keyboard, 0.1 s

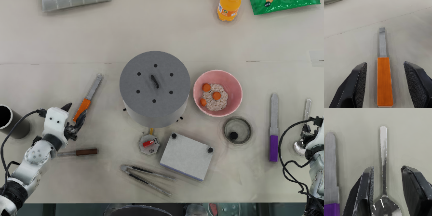R 393 871 208, 20 66 72, 96 0 -27, 29. L -226 869 259, 37 40 84, 91 1 -41, 39. Camera 923, 0 96 29, 100 0 0

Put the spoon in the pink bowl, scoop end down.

R> f1
